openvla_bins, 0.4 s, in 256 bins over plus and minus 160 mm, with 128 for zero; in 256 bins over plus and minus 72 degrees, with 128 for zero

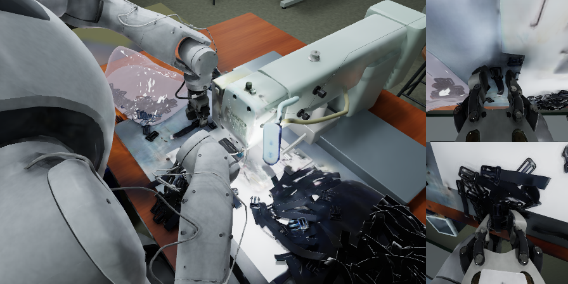R -31 132 768, -9 38 92, 71 67 -21, 36. L -45 -72 1002, 0 66 75, 57 62 -54, 36. Camera 720, 0 -66 -75

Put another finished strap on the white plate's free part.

124 131 135 128 126 127 76 128 128 128 128 128 128 76
